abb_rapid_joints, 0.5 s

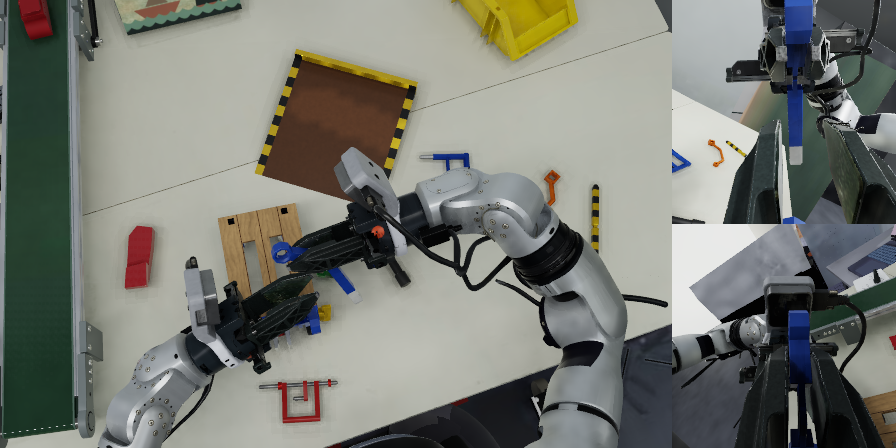R joints -62 -47 19 5 85 59 41, 289 3 255, 1 100 -9, 86 -6 -50, 10. L joints -38 55 -33 -11 -94 15 -42, 266 4 220, 15 -94 29, -85 3 52, 23. Camera 78 37 947, 32 -11 -94, -33 -94 0
T_ROB_R: MoveAbsJ [-62.3,-46.8,18.7,5.4,84.8,58.6,41.2], vmax, fine, tool0;
T_ROB_R: g_MoveTo 9.7;
T_ROB_L: MoveAbsJ [-38.3,54.8,-33.1,-10.9,-94.1,15.3,-42.2], vmax, fine, tool0;
T_ROB_L: g_MoveTo 23.1;

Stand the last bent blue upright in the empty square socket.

T_ROB_R: MoveAbsJ [-62.9,-45.5,18.6,6.0,85.8,58.0,40.1], vmax, fine, tool0;
T_ROB_R: g_MoveTo 0.0;
T_ROB_L: MoveAbsJ [-37.4,53.6,-30.7,-10.8,-92.9,17.4,-42.0], vmax, fine, tool0;
T_ROB_L: g_MoveTo 21.8;
